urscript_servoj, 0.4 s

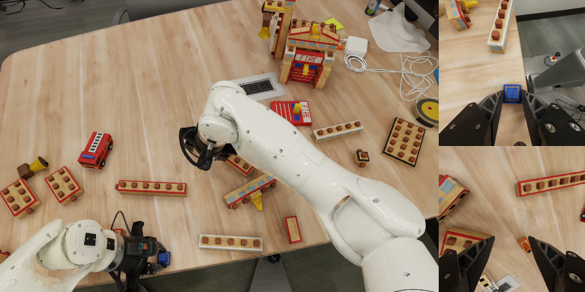R joints -33 -65 33 -74 -39 -25 79, 539 -99 93, 21 14 -97, 45 86 22, 59. L joints 55 -39 -28 -105 -4 28 -61, 310 69 17, -9 -49 -87, -98 18 1, 31. Camera 171 -46 744, 50 -12 -86, -24 -97 0
servoj([-0.5724, -1.1260, 0.5759, -1.2894, -0.6762, -0.4307, 1.3806]) # right
rq_move(87) # right
servoj([0.9621, -0.6851, -0.4951, -1.8281, -0.0624, 0.4836, -1.0566]) # left
rq_move(168) # left

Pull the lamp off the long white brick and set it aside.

servoj([-0.4121, -1.2995, 0.3312, -0.9781, -0.9761, -0.7035, 1.0924]) # right
rq_move(86) # right
servoj([0.9663, -0.6876, -0.4942, -1.8255, -0.0620, 0.4809, -1.0541]) # left
rq_move(255) # left
